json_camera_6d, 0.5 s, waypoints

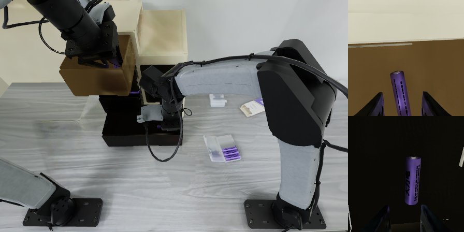R -15 31 634, -7 46 89, -10 -89 45, 30. L -150 -129 437, 19 27 94, 98 -9 -18, 37. Camera 573, -1 -60 -80
{"right": {"position": [-0.015, 0.031, 0.634], "rotation": [-0.992, 0.059, -0.108, -0.102, -0.888, 0.448], "gripper": 0.030}, "left": {"position": [-0.150, -0.129, 0.437], "rotation": [-0.033, -0.958, 0.286, 0.981, -0.086, -0.176], "gripper": 0.037}}

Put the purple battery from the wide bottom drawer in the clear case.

{"right": {"position": [-0.023, 0.029, 0.642], "rotation": [-0.993, 0.050, -0.109, -0.092, -0.901, 0.424], "gripper": 0.031}, "left": {"position": [-0.150, -0.129, 0.437], "rotation": [-0.033, -0.957, 0.288, 0.981, -0.086, -0.175], "gripper": 0.037}}
